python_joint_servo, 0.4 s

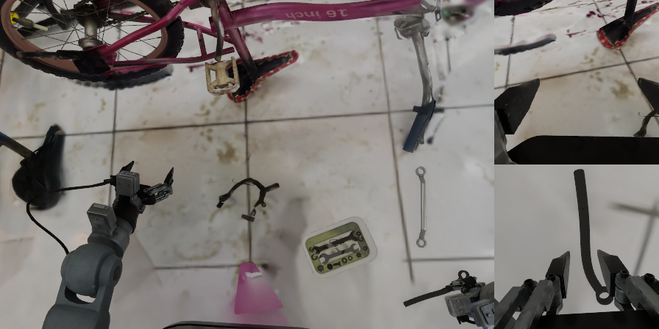R joints -27 12 -77 76 -10 20 -18, 134 -516 49, -6 19 -98, 95 31 0, 33. L joints 91 -76 -29 -116 -10 30 2, 429 215 247, 82 -12 -56, -15 -99 -1, 101. Camera 230 -118 1084, 23 12 -97, 3 -99 -12
right.servo_j([-0.471, 0.211, -1.348, 1.324, -0.176, 0.343, -0.312])
right.gripper.move(0.033)
left.servo_j([1.591, -1.326, -0.514, -2.027, -0.170, 0.528, 0.038])
left.gripper.move(0.101)

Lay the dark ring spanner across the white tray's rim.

right.servo_j([-0.534, 0.210, -1.272, 1.319, -0.188, 0.351, -0.323])
right.gripper.move(0.034)
